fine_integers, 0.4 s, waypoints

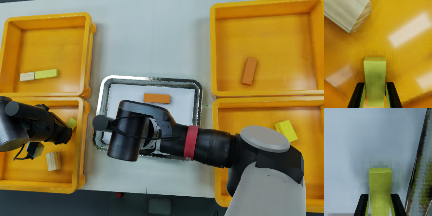R 186 -54 22, 0 0 -100, -100 8 0, 28. L 198 252 21, 0 0 -100, 58 81 0, 28. Camera 154 -198 720, 17 16 -97, 3 -99 -15
18629,-5413,2175,-21293,23053,-35,2812,19832,25205,2052,9553,29898,27,2785

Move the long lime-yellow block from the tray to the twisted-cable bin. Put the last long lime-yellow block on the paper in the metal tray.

18522,-5424,3287,-21334,23104,52,0,19854,25190,2921,9600,29877,23,0
